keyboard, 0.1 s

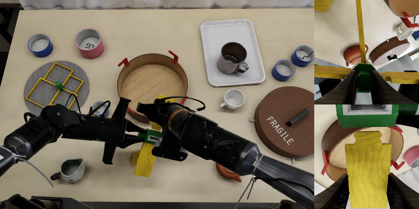R 6 656 248, -27 81 52, -91 -39 13, 43. L -54 683 194, 77 64 6, 30 -44 85, 18. Camera 849, -1 93 37, 100 1 0

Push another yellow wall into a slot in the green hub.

R> r1 x10 L> x17
